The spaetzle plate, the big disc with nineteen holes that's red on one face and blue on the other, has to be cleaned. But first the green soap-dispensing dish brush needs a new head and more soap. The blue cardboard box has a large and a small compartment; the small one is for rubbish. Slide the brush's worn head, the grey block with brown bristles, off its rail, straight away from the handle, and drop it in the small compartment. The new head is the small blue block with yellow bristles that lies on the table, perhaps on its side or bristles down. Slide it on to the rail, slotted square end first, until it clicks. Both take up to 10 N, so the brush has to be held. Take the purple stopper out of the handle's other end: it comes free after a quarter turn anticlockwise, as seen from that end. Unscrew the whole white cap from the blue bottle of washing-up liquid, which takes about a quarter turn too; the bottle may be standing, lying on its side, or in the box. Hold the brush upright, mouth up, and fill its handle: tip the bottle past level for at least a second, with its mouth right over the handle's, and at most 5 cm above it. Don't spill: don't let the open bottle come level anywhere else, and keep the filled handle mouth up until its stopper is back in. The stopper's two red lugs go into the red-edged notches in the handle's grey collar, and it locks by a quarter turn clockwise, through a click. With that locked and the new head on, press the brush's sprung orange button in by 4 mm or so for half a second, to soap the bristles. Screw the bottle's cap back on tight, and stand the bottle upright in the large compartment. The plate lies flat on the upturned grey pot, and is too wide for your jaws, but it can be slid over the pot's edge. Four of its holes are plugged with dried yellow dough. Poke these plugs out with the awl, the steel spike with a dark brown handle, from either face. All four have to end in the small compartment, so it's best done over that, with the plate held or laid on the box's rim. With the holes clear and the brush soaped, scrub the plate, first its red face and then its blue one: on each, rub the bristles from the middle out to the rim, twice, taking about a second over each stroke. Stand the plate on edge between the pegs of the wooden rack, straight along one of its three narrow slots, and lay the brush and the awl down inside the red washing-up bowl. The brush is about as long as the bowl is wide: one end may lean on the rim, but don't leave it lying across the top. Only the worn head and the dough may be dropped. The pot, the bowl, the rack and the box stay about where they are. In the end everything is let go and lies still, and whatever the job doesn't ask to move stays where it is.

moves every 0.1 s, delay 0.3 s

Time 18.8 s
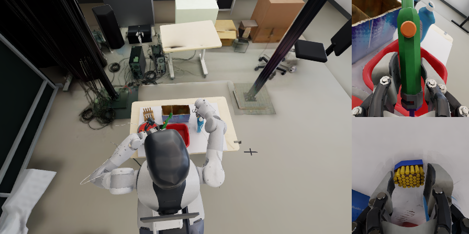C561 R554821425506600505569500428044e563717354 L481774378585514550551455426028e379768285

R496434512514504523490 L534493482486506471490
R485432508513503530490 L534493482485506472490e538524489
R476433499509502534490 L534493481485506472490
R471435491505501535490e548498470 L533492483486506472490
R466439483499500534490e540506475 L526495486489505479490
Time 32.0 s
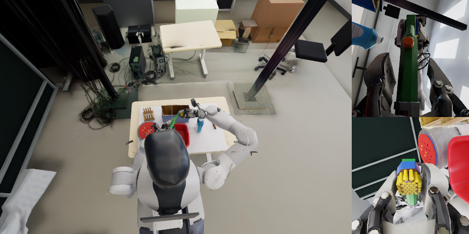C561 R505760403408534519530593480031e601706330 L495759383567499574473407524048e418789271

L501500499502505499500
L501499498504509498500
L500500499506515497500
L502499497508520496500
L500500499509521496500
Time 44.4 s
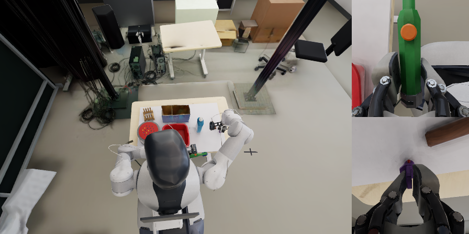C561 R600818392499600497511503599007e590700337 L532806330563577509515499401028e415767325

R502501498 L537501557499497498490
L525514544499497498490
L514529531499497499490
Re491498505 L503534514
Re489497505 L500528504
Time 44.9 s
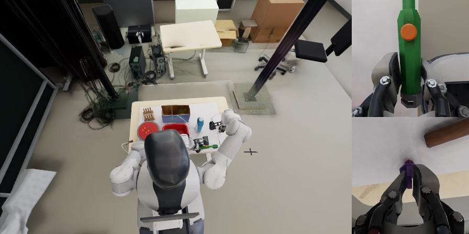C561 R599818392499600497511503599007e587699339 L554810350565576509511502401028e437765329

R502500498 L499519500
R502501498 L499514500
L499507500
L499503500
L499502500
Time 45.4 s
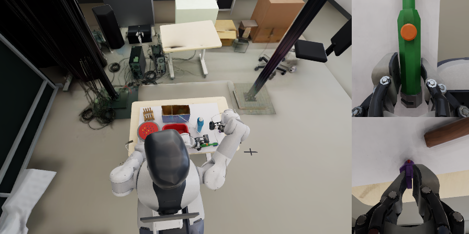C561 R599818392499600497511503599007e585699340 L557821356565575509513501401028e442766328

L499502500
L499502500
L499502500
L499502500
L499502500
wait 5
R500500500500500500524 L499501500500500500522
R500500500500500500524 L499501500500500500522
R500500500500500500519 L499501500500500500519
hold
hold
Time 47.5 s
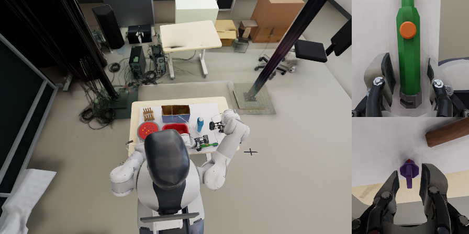C561 R600818391499600496512504599030e585698339 L556823356565576509513500401048e441765328

R497463492497502505500 L482456523516517504500
R494470485495504507500e498484489 L486457529520522505500
R489475482496507509500e495484490 L487459531521524507500
R487476482497509509500 L487460531522524507500
R476479484501516512540 L487461530522523507507e496466516
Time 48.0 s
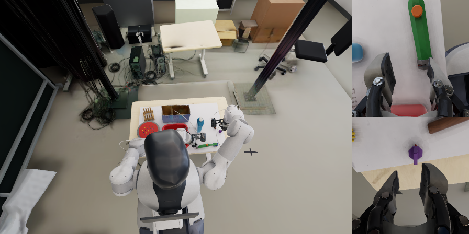C561 R598802388493600493513508599030e585689334 L546808362562578509494516401049e433758335

R467482486505523515540e488474482 L486464527521522508507e497464514
R468491489509526514540e488474480 L488464525520521508500
R471499492513527511524 L488466524520521509500
R471506494515526511512 L489468520518520510500
R471508496517525511500 L489468519518520510500e498452508
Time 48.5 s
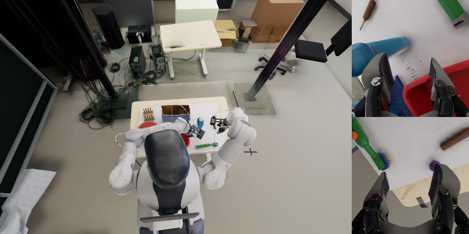C561 R585793382469595502539511592067e583680327 L539790377556582514452546426055e430740344

R472510498519523511500 L488469518518520510500e497441505
R472511498520522511500 L484470519519520512500
R475511498519520511500e535520491 L483471517519521513500
R476511497517518510500e538530496 L484470514518522513500
R478508500517516510500 L487476510514517511500e504445489
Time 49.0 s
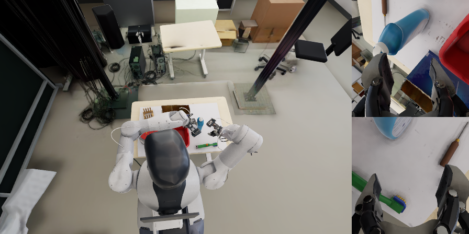C561 R573796383464582544572496569085e585674318 L535776386550584522425554462055e429721347

R478508499516514510500 L490482506510513509500e507451488
R482508499514512508500 L493492503506507506500
R484507499512510507500 L498498500502502503500
R485505500512510507500 L502502496e506486495
R486504500513510508500 L502501496e508483494
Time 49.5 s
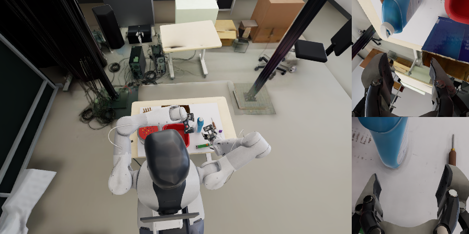C561 R563800384474553581592489536085e604693316 L528762394543585530410543504055e430695344

R487503500513509507500
R490503501512509506500
R490503501511508506500 L502501497
R490504500511507506500 L503500497e507488494
R491505499510506505500 L502500497e507485493
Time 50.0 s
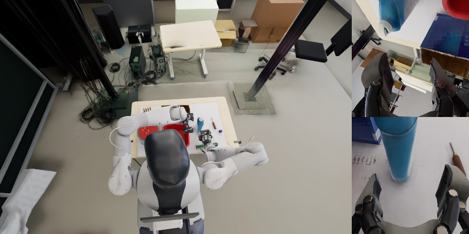C561 R556801385485529594598493518085e615721313 L527762394541586531409542505055e431690342

R490505499508505504500
R494503500504503502500
R497502500
hold
hold
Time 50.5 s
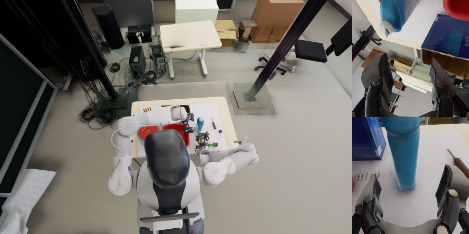C561 R553801385495511599600499505085e612738318 L528762394541586531409542505055e433687340

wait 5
R498498509502498501500
R497496518503496502500
R498494526503496501500
R498495528503497500500e499499502
R497496527503498500500e498503502
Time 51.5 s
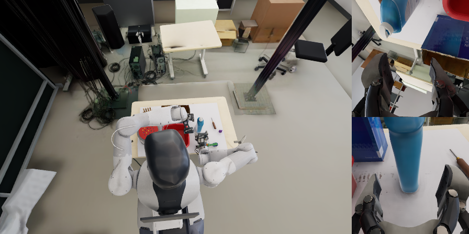C561 R552802387493509599600501507085e611740319 L528762393541586531409542506055e433687340

R499500525
R498501521
R498500518
R499499511500500500460
R500498505500500500460
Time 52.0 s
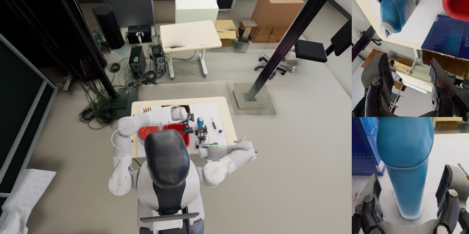C561 R551801400489506599599502511085e610739322 L528762393541586531409542506055e433687340

R500499501500500500460
R500499500500500500460
R500499500500500500460
R500499500500500500460
R500499500500500500460
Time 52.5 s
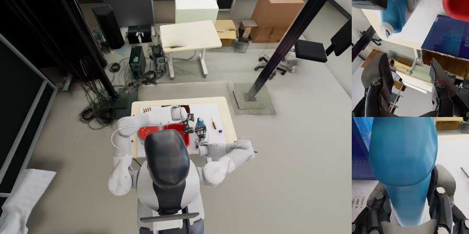C561 R550801403489506599599502511050e609739324 L528762393541586531409542506055e433687340

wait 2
R500488500
R500477501
R491475505503489497490
R482481508504480493490
R487493508504475488490
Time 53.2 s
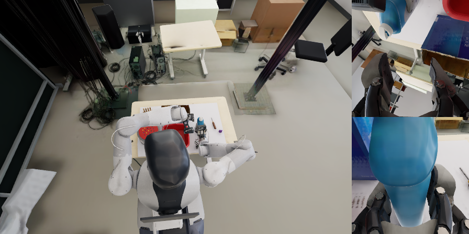C561 R550799403489507599599501510050e610737323 L528762393541586531409542506055e433687340

R489499507504471487490e507485489
R496503506502471485490e508488487
R500501505502472485490
R501498505502472485490
R501500504501471484490
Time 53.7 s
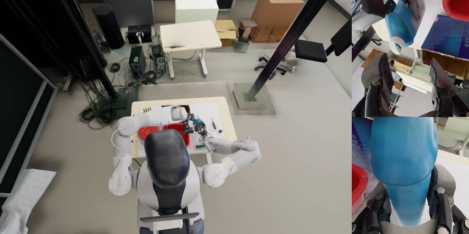C561 R541794405449508586584486552050e612728319 L528762393541586531409542506055e433687340

R502499504501471484490
R502499504500471484490e484488522
R502500504499472484490e480492525
R502499506499472486490
R497492503500481490490
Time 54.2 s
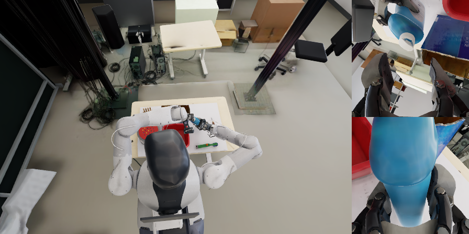C561 R539795404418524552544470585050e610720322 L528762393541586531409542506055e433687340

R494486500500491494490
R495489497500496498490
R498495500
hold
hold
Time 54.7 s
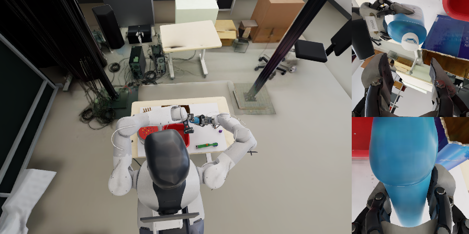C561 R538792404411543517502468595050e602715332 L528762393541586531409542506055e433687340

hold
L503507504501499499500
L507514507
L508521508
L508522511
L507520510
L506517508e513508501
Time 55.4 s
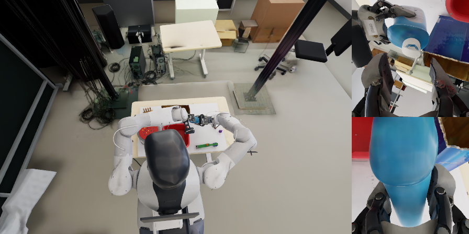C561 R537791404411543516501467594050e601714332 L529764394542585531410543506055e435688341

L503510505500499500460e508502500
L499504503501499500460
L499499503501499500460
L498499502500500500466
L498499502500500500466
